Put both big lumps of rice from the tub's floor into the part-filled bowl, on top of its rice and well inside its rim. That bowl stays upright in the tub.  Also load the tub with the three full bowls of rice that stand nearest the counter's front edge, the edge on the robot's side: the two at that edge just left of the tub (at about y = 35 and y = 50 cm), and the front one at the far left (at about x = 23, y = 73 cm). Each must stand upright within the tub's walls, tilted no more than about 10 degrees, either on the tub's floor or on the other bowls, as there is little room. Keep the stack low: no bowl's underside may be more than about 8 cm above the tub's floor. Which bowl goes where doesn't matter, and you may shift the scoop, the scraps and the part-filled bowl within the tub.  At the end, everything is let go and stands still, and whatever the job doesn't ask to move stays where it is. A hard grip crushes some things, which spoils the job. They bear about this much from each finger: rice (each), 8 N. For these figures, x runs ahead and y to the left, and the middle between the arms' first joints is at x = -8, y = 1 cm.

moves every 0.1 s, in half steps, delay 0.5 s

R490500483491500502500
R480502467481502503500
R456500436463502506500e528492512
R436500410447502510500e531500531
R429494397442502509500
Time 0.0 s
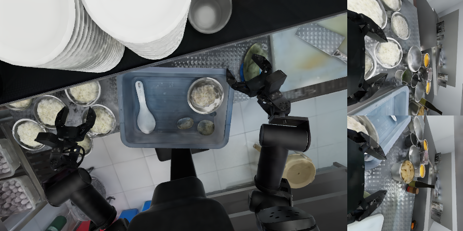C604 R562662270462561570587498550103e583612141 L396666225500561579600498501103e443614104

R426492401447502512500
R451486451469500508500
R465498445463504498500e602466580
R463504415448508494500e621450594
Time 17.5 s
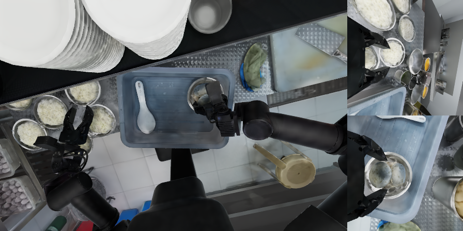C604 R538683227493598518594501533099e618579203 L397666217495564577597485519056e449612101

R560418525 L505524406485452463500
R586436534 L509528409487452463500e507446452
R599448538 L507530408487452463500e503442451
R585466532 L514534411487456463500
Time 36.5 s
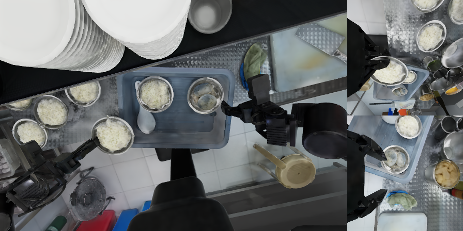C604 R562656232493598518594500533099e629544192 L429652192544585528584450519011e385565104

L616526495497518503491
L617532481495520503491
L625536468494522500491
L628534473494520498491
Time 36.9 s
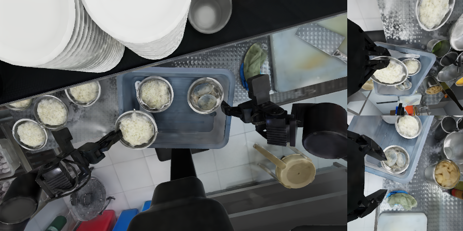C604 R562656232493598518594500533099e629544192 L450653198547584525585449512011e378560124

L609540480496516499491
L589552485498512499491
L552574485498508499491
L528586487
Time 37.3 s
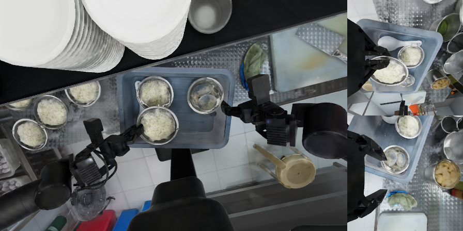C604 R562656232493598518594500533099e629544192 L472657201547585522587450505010e376552162

L507586490
L507576491
L506556493
L506540493
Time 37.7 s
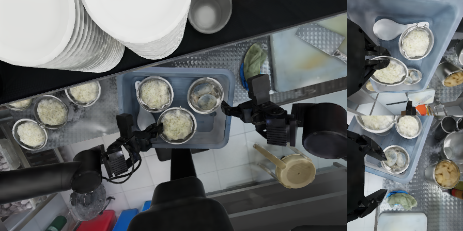C604 R562656232493598518594500533099e629544192 L489667200550585518586450499010e386563183

L507522496
L507514498
L504506499
L501504498
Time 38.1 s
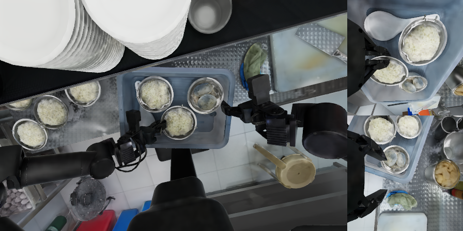C604 R562656232493598518594500533099e629544192 L489682199549586516587450500010e391572186

L499504498
L499504498
hold
L499502498
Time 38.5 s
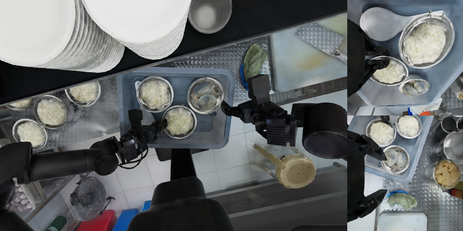C604 R562656232493598518594500533099e629544192 L490685199550585517586450499010e393575187

hold
hold
hold
hold
hold
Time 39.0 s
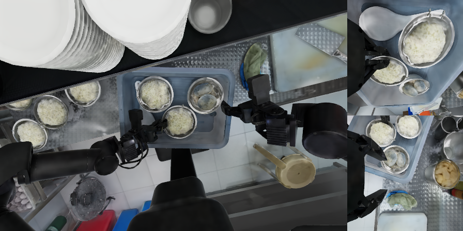C604 R562656232493598518594500533099e629544192 L490685199550585517586449499010e393575187

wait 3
L499502498500500500514
L499502498500500500511
L501500498498500499508
L503498505
L502496509
L500498506
L501498502
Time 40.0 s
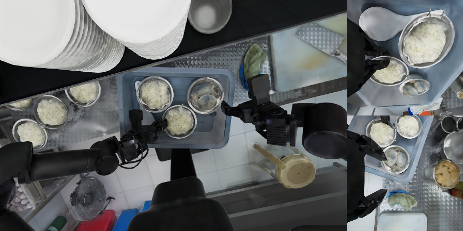C604 R562656232493598518594500533099e629544192 L490686198550585516587450499018e393575187

L496490499
L488480497
L469456491500494500511
L453438489501490502511
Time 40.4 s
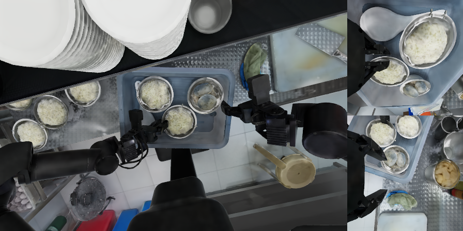C604 R562656232493598518594500533099e629544192 L490686198550585516586450499019e392575187

L431424485500476500508
L417418485500466500500
L400432480500458500500
L393446483500454500500
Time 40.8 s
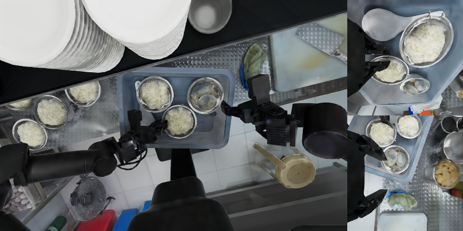C604 R562656232493598518594500533099e629544192 L486679197550585517586450500025e387570180

L380468477500452500500
L374478484502452501500
L364482489504446499500e614516193
L345486484504440501500e628490262
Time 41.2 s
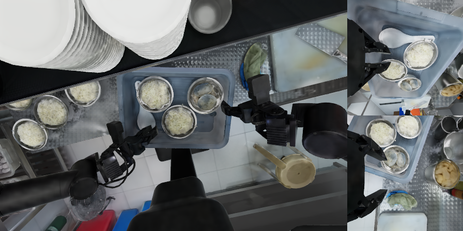C604 R562656232493598518594500533099e629544192 L472666193546585526585450516030e378563158

L338502463499442502500e614466335
L355510456498448501500
L366512459496454501500
L370512460496454501500
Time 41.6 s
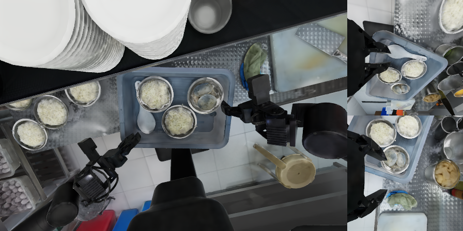C604 R562656232493598518594500533099e629544192 L448661189536585540575449541030e383558109

L369512464498456501500
L371510464499456502500
L367510463499456502500e540508474
L371510464499456502500e534518480
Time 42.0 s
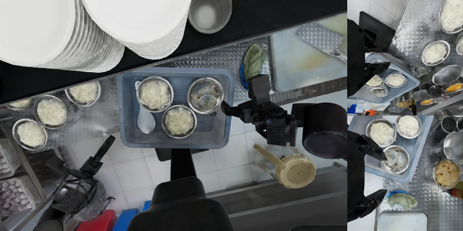C604 R562656232493598518594500533099e629544192 L423662183522585548558449563030e399555085

L369508470501456502500
L371506471499456502500
L370508468499456502500
L372506469501458502500
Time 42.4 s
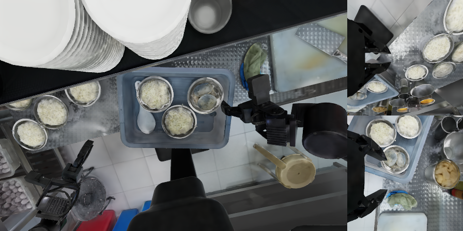C604 R562656232493598518594500533099e629544192 L397664175506585552536450578030e406553079

L378512470500458500500
L381516473500460500500e495546511
L389522480501462502500e491552516
L395528481502462501500
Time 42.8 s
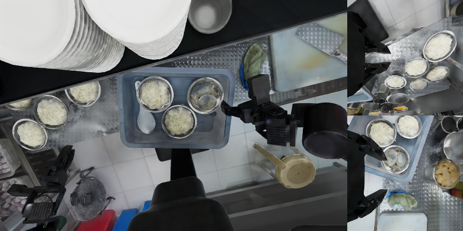C604 R562656232493598518594500533099e629544192 L368666168487585550507450586030e409558078

L405532482500466500500
L407530485502468501500
L434522492502476501500
L454514495500484500500
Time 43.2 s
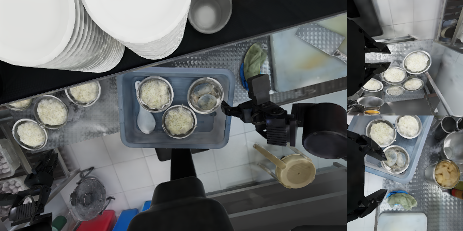C604 R562656232493598518594500533099e629544192 L346669162474586545485450586030e408564080

L481506503500494500500
L493502502e503512503
Le506510500
hold
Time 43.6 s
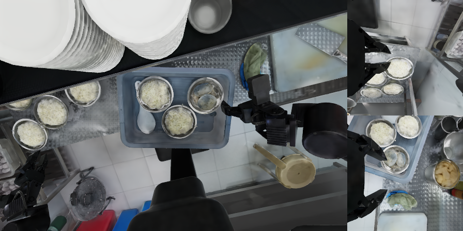C604 R562656232493598518594500533099e629544192 L329675158465585538466450580030e404571084

hold
hold
hold
L498506501
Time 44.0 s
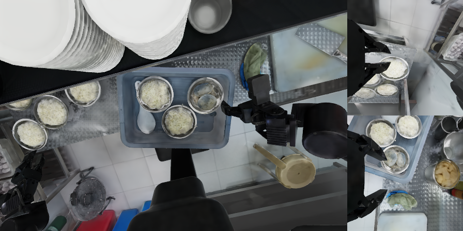C604 R562656232493598518594500533099e629544192 L326676158464585537464450579030e403573086

L495512503
L493520510
L489526516
L489528518
L487526517
L487526517
